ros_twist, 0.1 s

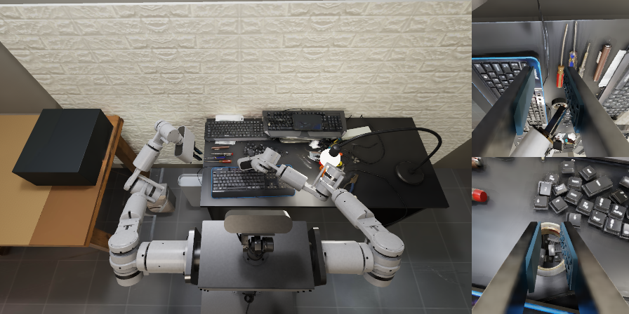R 586 -10 38, 62 15 -77, 23 -97 0, 16. L 539 253 138, 7 -38 -92, 100 -1 8, 26. Camera -113 38 1283, 49 2 -87, 1 -100 -2

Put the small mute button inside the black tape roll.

right_twist: {linear: {x: -0.047, y: -0.016, z: 0.077}, angular: {x: -0.02, y: 0.00, z: -0.01}}
right_gripper: {position: 0.050}
left_twist: {linear: {x: 0.000, y: 0.000, z: 0.000}, angular: {x: 0.00, y: 0.00, z: 0.00}}
left_gripper: {position: 0.025}
